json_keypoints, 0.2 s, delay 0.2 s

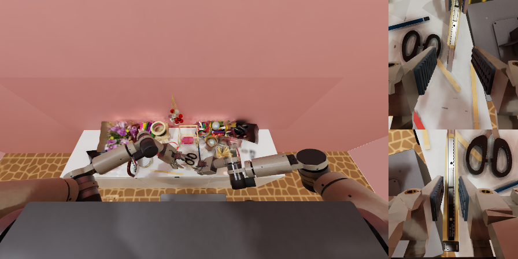R 357 -26 70, 14 45 -88, 96 -29 0, 17. L 379 66 101, -9 -47 -88, -98 18 0, 40. Base. Head 0 58. Camera 129 -2 878, 53 -1 -85, 0 -100 0
{"right": {"points": [340.1, -79.5, 175.7, 338.8, -20.5, 69.6, 374.3, -31.2, 69.7]}, "left": {"points": [389.8, 122.6, 206.4, 349.6, 71.1, 101.4, 408.1, 60.4, 101.2]}, "base": [0.0, 0.0, 0.000], "head": [0.000, 1.010]}

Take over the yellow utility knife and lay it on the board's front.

{"right": {"points": [340.1, -79.3, 175.7, 347.0, -22.8, 69.6, 366.1, -28.6, 69.7]}, "left": {"points": [396.2, 100.6, 207.3, 349.9, 52.0, 103.4, 407.0, 34.4, 103.4]}, "head": [0.000, 1.008]}
